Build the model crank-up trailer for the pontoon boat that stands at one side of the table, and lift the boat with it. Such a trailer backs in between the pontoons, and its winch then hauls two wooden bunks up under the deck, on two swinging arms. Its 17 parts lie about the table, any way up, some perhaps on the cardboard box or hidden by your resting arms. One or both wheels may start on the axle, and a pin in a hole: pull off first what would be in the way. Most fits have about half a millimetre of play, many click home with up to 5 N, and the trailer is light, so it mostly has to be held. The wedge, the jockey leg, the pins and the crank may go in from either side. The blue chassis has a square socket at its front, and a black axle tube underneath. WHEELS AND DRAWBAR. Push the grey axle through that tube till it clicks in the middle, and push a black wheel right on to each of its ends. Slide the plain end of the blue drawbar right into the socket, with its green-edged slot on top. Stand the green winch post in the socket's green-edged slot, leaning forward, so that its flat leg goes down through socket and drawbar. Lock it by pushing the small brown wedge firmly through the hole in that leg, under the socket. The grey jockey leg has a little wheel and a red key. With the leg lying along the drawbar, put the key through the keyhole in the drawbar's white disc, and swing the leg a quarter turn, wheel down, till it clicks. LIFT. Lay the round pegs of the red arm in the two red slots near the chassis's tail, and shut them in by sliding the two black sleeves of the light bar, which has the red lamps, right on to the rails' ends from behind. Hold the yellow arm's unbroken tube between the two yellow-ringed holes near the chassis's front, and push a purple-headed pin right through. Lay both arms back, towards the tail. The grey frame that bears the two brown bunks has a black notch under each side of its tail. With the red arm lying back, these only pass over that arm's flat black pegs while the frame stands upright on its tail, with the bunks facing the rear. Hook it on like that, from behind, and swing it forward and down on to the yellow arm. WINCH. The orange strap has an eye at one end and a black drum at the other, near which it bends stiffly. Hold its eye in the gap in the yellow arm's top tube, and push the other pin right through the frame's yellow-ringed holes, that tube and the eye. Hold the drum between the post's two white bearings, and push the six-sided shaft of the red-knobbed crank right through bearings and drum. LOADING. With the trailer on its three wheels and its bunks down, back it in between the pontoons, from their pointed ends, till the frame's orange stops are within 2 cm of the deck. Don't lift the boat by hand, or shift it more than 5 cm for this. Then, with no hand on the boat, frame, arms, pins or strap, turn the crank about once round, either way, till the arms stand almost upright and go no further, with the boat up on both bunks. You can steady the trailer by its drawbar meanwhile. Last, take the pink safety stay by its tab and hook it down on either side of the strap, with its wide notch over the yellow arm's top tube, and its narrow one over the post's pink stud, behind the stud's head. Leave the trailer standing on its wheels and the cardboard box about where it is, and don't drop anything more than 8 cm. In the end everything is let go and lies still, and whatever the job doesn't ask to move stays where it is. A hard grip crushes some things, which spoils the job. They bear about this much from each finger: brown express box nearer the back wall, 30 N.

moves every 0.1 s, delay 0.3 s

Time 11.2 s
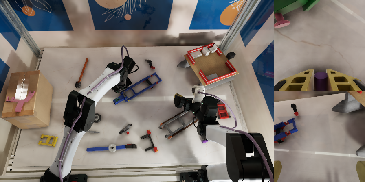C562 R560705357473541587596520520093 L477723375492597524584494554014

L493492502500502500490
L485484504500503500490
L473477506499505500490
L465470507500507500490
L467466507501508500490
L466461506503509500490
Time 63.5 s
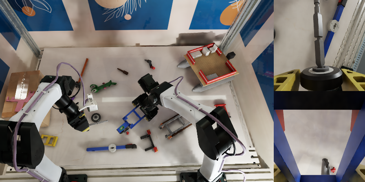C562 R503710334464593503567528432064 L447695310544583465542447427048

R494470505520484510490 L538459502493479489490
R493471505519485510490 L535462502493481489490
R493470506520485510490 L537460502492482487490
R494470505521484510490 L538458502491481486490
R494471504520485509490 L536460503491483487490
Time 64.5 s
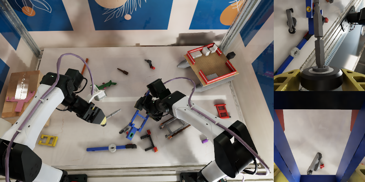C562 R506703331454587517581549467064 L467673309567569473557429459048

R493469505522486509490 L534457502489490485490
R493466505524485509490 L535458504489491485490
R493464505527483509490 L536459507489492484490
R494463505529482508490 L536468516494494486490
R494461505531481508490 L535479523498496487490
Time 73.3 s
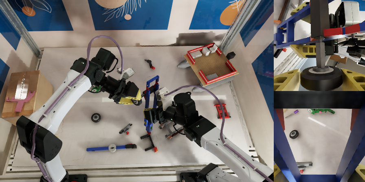C562 R512682329430551550569531565064 L500658324583548471547412489048

R493497494501495501490 L513507514503500500490
R492497493501495501490 L514508515504500500490
R490496492501494501490 L512507513504500499490
R489496491502493501490 L511507511504500499490
R488495491502492502490 L510506510504500499490
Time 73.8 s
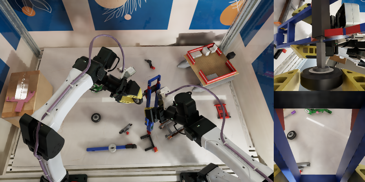C562 R514682330432551552571531563064 L502659326583548471547412490048

R488495491503492502490 L510506510504500499490
R488495491503492502490 L510505510504500499490
R488495491503492501490 L510505510504500499490
R488495491503492501490 L510506510504500499490
R488495491503492502490 L510506510504500499490
R488495491503492502490 L510505510504500499490
R488495491503492501490 L510506510504500499490
R488495491503492501490 L510506510504500499490
R488495491503492502490 L510506510504500499490
R488495491503492502490 L510505510504500499490
R488495491503492501490 L510505510504500499490
R488494491503492501490 L508505509504501499490
R487494491503492502490 L506504509503502499490
R487494490503492502490 L505504508503502499490
R486494490503492501490 L503503507503503498490
R486494490503491501490 L502503506502504498490
R486493489503491501490 L501502505502504498490
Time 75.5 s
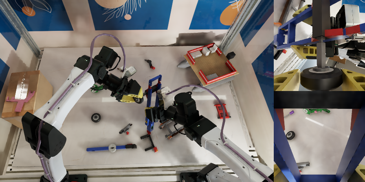C562 R514683330433552553573532561064 L502659327583548470547412491048

R485493489503491501490 L502501504503502498490
R489494492503493501490 L500499501502501498490
R493495495503495501490 L499498500502501498490
R493495495503496501490 L499499499502502497490
R493495495503496501490 L499500499502502497490
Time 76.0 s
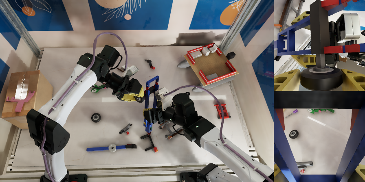C562 R512682328431552551570532564064 L503660328582548469547412488048

R494495496503496501490 L498501499501503497490
R496496496502496501490 L497501500500503498490
R497496497502497500490 L497501501499503500490
R497497497502497500490 L497500501498501501490
R497497497502497501490 L497499500
R497497498 L497498500500499500490
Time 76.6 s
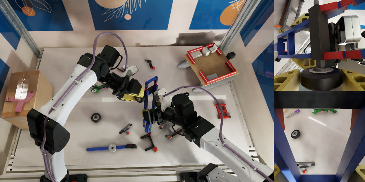C562 R511682328430551550569532565064 L503660328582548468546412486048

R498497498 L498497500
R498497498 L501499501
R499497499 L503500503
R499498499 L502500504
R500498500 L504501505
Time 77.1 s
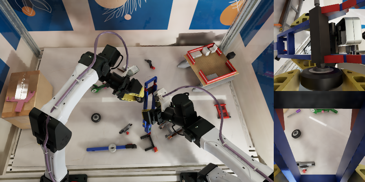C562 R510682327429551549568531566064 L503660328581548467547412488048

L506502507
L508503508502500498490
L510504509502501498490
L509504509502501498490
L508504508502501498490
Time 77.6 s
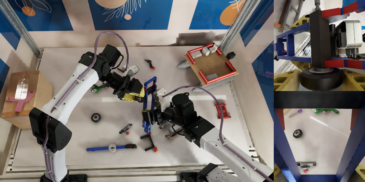C562 R510681327428550548567531567064 L504660329581548467547413489048

R498499497 L506503505502501498490
R497499497 L506503505
R497499497 L506503505
R497499497 L506504505
R497499497 L505504504
R497499496 L504503504
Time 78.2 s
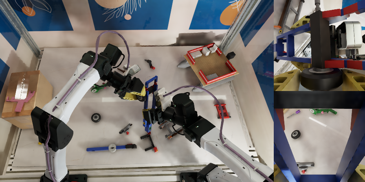C562 R511681328429550550569531566064 L505660330581548467547412488048

R497499496 L504503504
R497499497 L504503504
R496499497 L504503504
R496499497 L504503504
R496499497 L504503504
R496499497 L504503504
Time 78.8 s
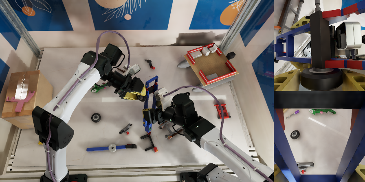C562 R511681328430550550569531565064 L505660330582547467546412489048

R496498497 L504503504
R496498497 L504503504
R496499497 L504503504
R499499499500499500490 L501502502501500500490
R502500502500501500490 L498501501500500501490
R502500501 L498501501
hold
L498501501
L498502501
L499502501500500500514
L499502501500500500512
L499502501500500500511
R501502502
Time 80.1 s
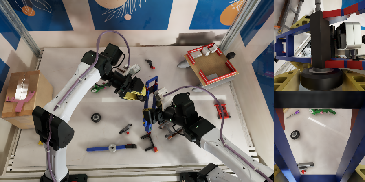C562 R511681328430550551569531565064 L505660330581547467547412489048

R501502502
R501502502
R501502502 L493497503
R501502502 L488495505
R501502502 L486493504
R501502502 L485492504
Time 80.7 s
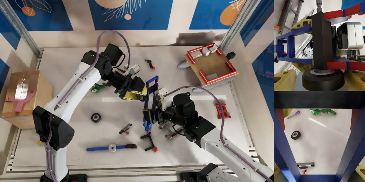C562 R511681328429550550569531566064 L505660330581547466546412488059

R501502501 L483492503498498501500
R501502502 L484493501497498501500
R502503502 L484493499496499502500
R502503502 L485493497495499502500
R504503504498503499490 L485492493494500502500
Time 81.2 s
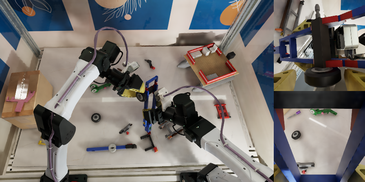C562 R511681328429549550568530567064 L503659333582547467545412485059

R504503504498503499490 L485491490494500503500
R504503504498503499490 L487492489494500502500
R504503504498503499490 L489493488493500502500
R504503504499503499490 L490495487493500503500
R503502503499503500490 L490495488493499503500
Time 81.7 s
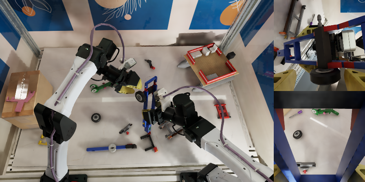C562 R510681327428549549567530568064 L501658336582548469544412483059

R503501502 L491494489493499502500
R502501502 L491494489493499502500
R502501502 L492495489494499502500
L494494490495500502500
L496494491496500501500
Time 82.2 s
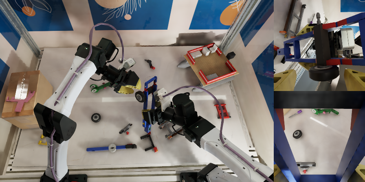C562 R510681327428550549567531567064 L500658335582548469545412484059

L497494493
L498494494
L498495495
L498495495
L498495495
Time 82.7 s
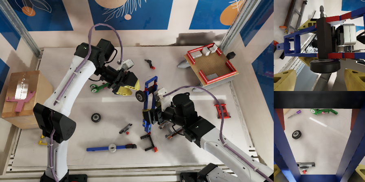C562 R510681328429550550568531566064 L498658334581548467547412488059

L498495495
L499495496
L499497496
L499499497
L499500497
L499500497
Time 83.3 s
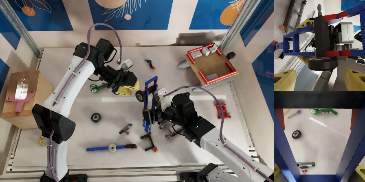C562 R510681328429550550568531566064 L498657334582548467546412487059

L499500497
L499501498
L499501498
L499502498
L499501498
L499502498
L499502498
L495499498502499503500
L491496498506498505500
L483502501507495511500
L477510505509493517500
L470524508506490522506
L467536510503489526506
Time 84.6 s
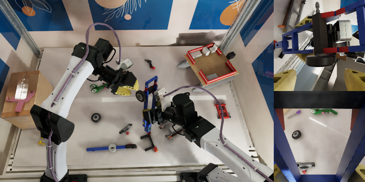C562 R511681328429550550568531566064 L497655333582548468547413487059

L466543511501489528500
L466545513501490528500
L474534512502492522500
L472533511502493522500
L470534509502493522500
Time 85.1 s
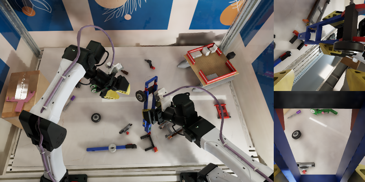C562 R511681328429550550568531566064 L486662331570567475567426492064

L473530508502493520500
L471533510502493521500
L470535514504493521500
L471535515504494520500
L470538518506494521500
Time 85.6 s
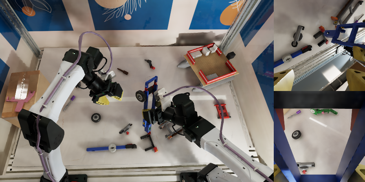C562 R511681328429550550568531566064 L477674330555580474582443501064

L470540521508494521500
L471541523508494521500
L471543527511495520500
L472544532513495520500
L472549534514496520500
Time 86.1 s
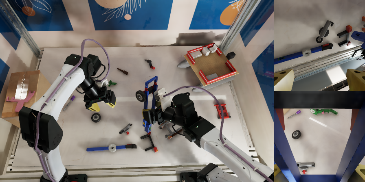C562 R511681328429550550568531566064 L466686326537587468593464509064

L481538539517497514500
L484539541517497513500
L485539540517498512500
L485542538515498512500
L486541538515498511500
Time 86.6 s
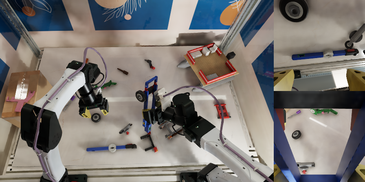C562 R511681328429550550568531566064 L456696323520591463598484514064

L490537539515498510500
L492537538514498509500
L494536537514499508500
L494537536513499507500
L495536536513499507500
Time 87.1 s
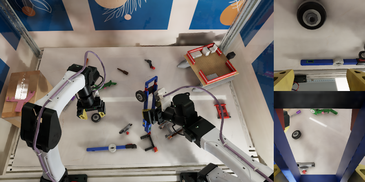C562 R511681328429550550568531566064 L451702323512593464599493515064

L495536536513499506500
L495536535513499506500
L495534535513499506500
L497531535513499506500
L498528536513499505500
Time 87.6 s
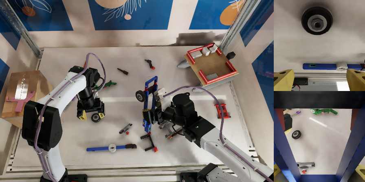C562 R511681328429550550568531566064 L450705323509593463599497515064

L498527535513500505500
L498527535513500504500
L498526535514500504500
L500523534514500503500
L501517531514500502500
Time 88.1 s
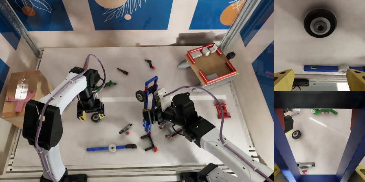C562 R511681328429550550568531566064 L449707324507593463599499515064

L503512527512500500500
L504508522510500499500
L505506517508500498500
L505504513506500498500
L504502509504500498500
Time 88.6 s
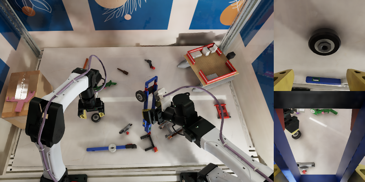C562 R511681328429550550568531566064 L447712328502595468599503515064

L503501505
L502500502
hold
hold
hold
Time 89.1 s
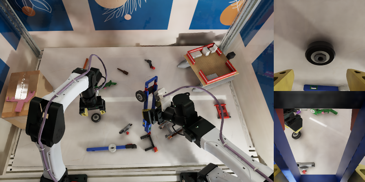C562 R511681328429550550568531566064 L448713332503596474599501516064

L501507498
L501514496
L501513496
L501514496
L502513499
L502514498
L503513498501501499500
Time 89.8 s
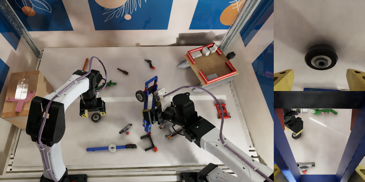C562 R511681328429550550568531566064 L448717331503596473599501516064

L503510498
L503508498
L503508498
L503509497
L503509497
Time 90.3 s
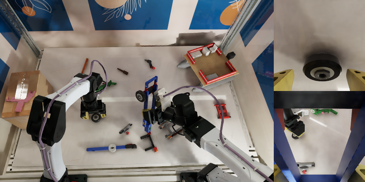C562 R511681328429550550568531566064 L448721331503596474599501516064

L503506498
L503504498
L503502498
L503501497
L503501497
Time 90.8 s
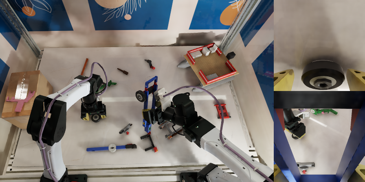C562 R511681328429550550568531566064 L448724330504597475599501516064

L503501497
L503501497
L503501497
L502501497
L502501497
L502501497
L502501497
L502501497
L504500496
L506500495499502499500
L506500495
L505500495
L503500496
L502500497
L502500497
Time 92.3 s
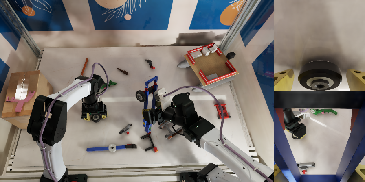C562 R511681328429550550568531566064 L449724330503597475599500515064

L502500497
L502500497
L501500497
L501500498
L500500498
L500500498
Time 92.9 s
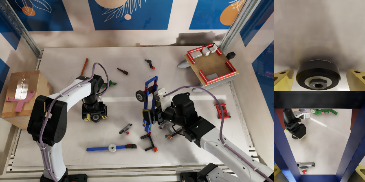C562 R511681328429550550568531566064 L449724330504597475599500515064

L500500498
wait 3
L500500498
hold
L500500498
L500500498499500500460
L500500498499500500460
L500500500500500500460
L499500500500500500460
L499500500500500500460
L499492499
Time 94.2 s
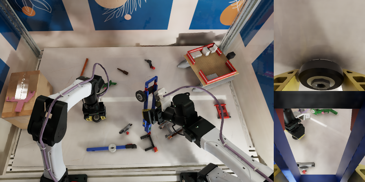C562 R511681328429550550568531566064 L449724329504596474599500515048

L499485498
L499479498
L499472498
L499472499
L499473502
L500475505
L500476506503500499490
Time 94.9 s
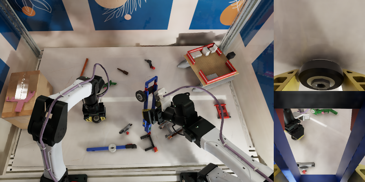C562 R511681328429550550568531566064 L449724328503596472599501514048

L501476507504500499490
L501476507504500499490
L500480506503500499490
L499488502
L498496500
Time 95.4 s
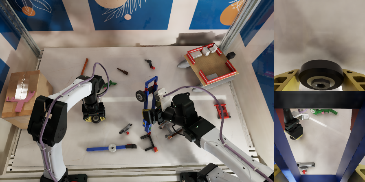C562 R511681328429550550568531566064 L449721328503596471599501514048

L498501499
L499502500
L499502502
L499502502
L499502502
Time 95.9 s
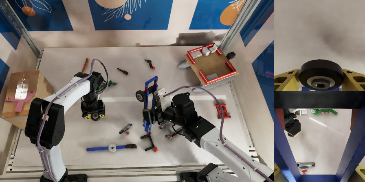C562 R511681328429550550568531566064 L450716328504596473599500514048

L500502501
L500502501
L500502501
L500502501
L500502501
R500501500503498498490 L500502501
R500501501506495496490 L500502501
R500502501510492493490 L500502501
R500503502514490490490 L500502501
R499503501518487488490 L500502501
R499502501520486486490 L500502501
R499502502522485485490 L500502501
R499501502522484485490 L500502501
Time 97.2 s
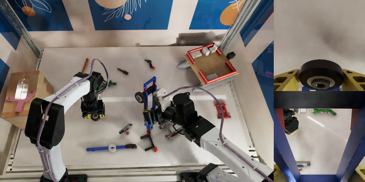C562 R511682328430550550566521572064 L450716328504596473599500514048

R499501502523484485490 L501502501
R500502501522484485490 L500502501
R499501501522484485490 L500502501
R499502501522484485490 L500502501
R498502500522483485490
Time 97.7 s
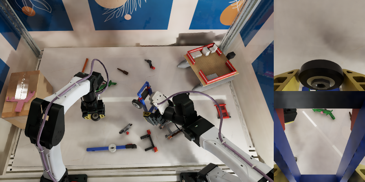C562 R511683329430551550554492584064 L450716328504596473599500514048

R499501500522483485490
R498501500522484485490
R498502499522484484490
R497502499521485483490
R498504499521486482490
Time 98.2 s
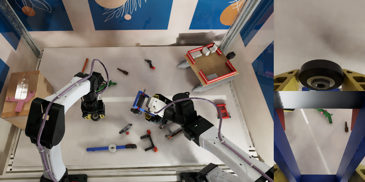C562 R512684330430550551535462586064 L450717329504596473599500514048

R499504500520488481490 L504497500499496499490
R498503499520489481490 L507494501498492497490
R497503498519490479490 L513488502496486494490
R498503499519491478490 L517484501494481492490
R499504499518493477490 L521480498490477491490
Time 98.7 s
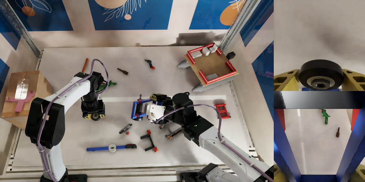C562 R513684331433551554513437576064 L450717329504596473599500514048

R501504500517494476490 L521477493486475490490
R502504500516496475490 L522476491484473490490
R503504501515498474490 L523475490482473489490
R503503502514500474490 L524474490480473489490
R504501503514501474490 L524474491479473489490
